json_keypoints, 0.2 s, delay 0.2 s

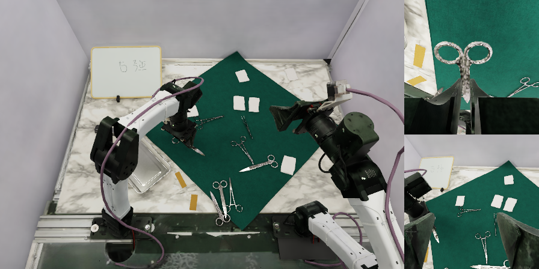R 248 -193 363, 91 40 -6, 37 -88 -28, 88. L 277 85 93, -1 1 -100, 80 -60 -2, 12. Camera -172 45 946, 49 -1 -87, -1 -100 1
{"right": {"points": [138.0, -241.6, 370.0, 227.4, -145.5, 378.1, 267.6, -240.6, 347.8]}, "left": {"points": [278.7, 83.1, 212.5, 290.3, 75.1, 92.3, 264.4, 94.6, 92.8]}}

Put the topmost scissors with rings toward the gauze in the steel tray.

{"right": {"points": [138.0, -241.6, 370.1, 227.4, -145.5, 378.3, 267.7, -240.6, 348.0]}, "left": {"points": [274.4, 108.1, 211.1, 281.4, 103.0, 91.0, 265.8, 115.5, 91.2]}}
